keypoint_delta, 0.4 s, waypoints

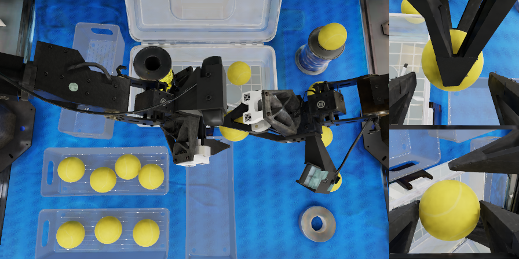R 74 503 111, -75 66 -4, -66 -75 3, 53. L 52 508 112, 74 67 -4, 1 -7 -100, 62. Camera 678, 0 98 20, 100 0 0

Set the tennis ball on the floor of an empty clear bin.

R495495501492493500502501502 L506491502504494496504495505
